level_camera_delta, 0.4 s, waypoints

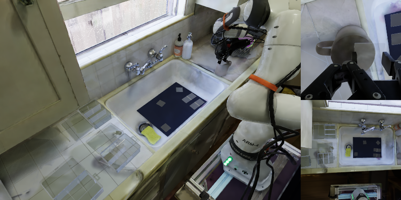R 482 754 1077, 0 100 -1, -87 0 -49, 46. Camera 868, 0 73 69, 100 0 0

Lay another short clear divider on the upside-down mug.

R500501499500500500516
